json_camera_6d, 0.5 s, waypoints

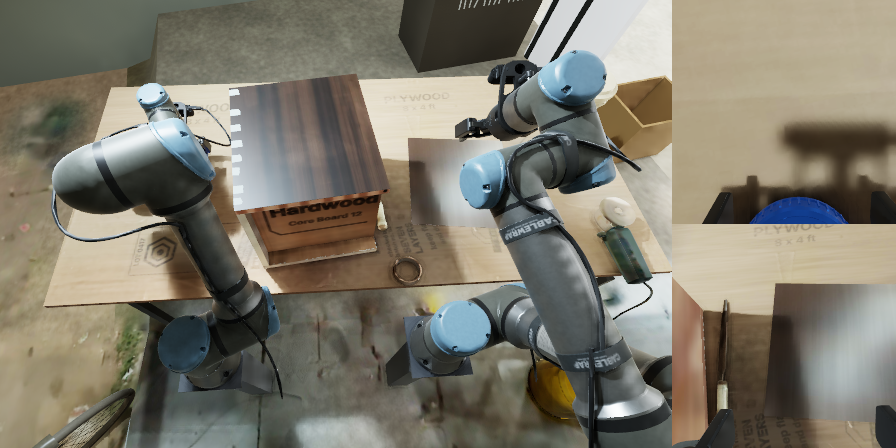R 326 -196 800, -1 1 100, 100 -2 1, 88. L -488 -231 1220, -1 32 95, 100 -2 2, 88. Camera 1014, 0 -48 -88
{"right": {"position": [0.326, -0.196, 0.800], "rotation": [-0.020, -1.000, 0.007, 1.000, -0.020, 0.009], "gripper": 0.088}, "left": {"position": [-0.488, -0.231, 1.220], "rotation": [-0.025, -0.946, 0.324, 1.000, -0.021, 0.017], "gripper": 0.088}}

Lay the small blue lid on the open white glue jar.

{"right": {"position": [0.326, -0.196, 0.800], "rotation": [-0.020, -1.000, 0.007, 1.000, -0.020, 0.009], "gripper": 0.088}, "left": {"position": [-0.487, -0.232, 1.227], "rotation": [-0.016, -0.957, 0.290, 1.000, -0.014, 0.010], "gripper": 0.084}}
